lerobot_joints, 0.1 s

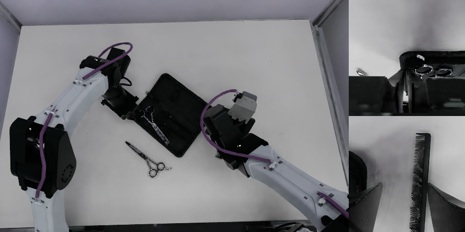R joints 33 98 52 -16 31 51, 336 -161 29, 62 -22 -75, -40 -91 -7, 64. L joints -18 134 107 -68 10 -64, 374 128 15, -14 -14 -98, 74 -67 -1, 2. Camera 152 0 761, 29 0 -96, -2 -100 0
{"right_j1.pos": 33.1, "right_j2.pos": 98.4, "right_j3.pos": 52.3, "right_j4.pos": -16.4, "right_j5.pos": 31.5, "right_j6.pos": 51.0, "right_grip.pos": 73, "left_j1.pos": -17.6, "left_j2.pos": 134.3, "left_j3.pos": 106.9, "left_j4.pos": -68.3, "left_j5.pos": 10.3, "left_j6.pos": -64.5, "left_grip.pos": 3}

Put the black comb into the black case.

{"right_j1.pos": 33.0, "right_j2.pos": 98.1, "right_j3.pos": 51.9, "right_j4.pos": -16.3, "right_j5.pos": 31.1, "right_j6.pos": 50.6, "right_grip.pos": 75, "left_j1.pos": -17.6, "left_j2.pos": 134.3, "left_j3.pos": 106.9, "left_j4.pos": -68.3, "left_j5.pos": 10.3, "left_j6.pos": -64.5, "left_grip.pos": 0}
